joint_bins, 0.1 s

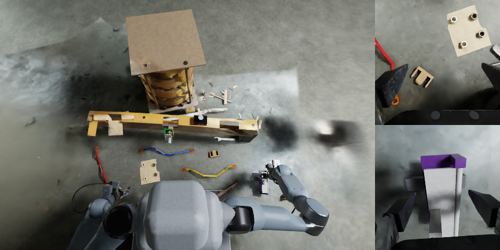R joints -78 14 -1 74 75 -39 -7, 201 -600 81, 0 0 -100, -7 -100 0, 79. L joints 144 -54 -62 -130 -40 31 5, 154 378 234, 43 -7 -90, -15 -99 0, 101. Camera 57 -22 1546, 36 -2 -93, -2 -100 1

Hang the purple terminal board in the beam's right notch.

134 131 125 124 123 122 127 199 128 128 128 128 128 128 128 255
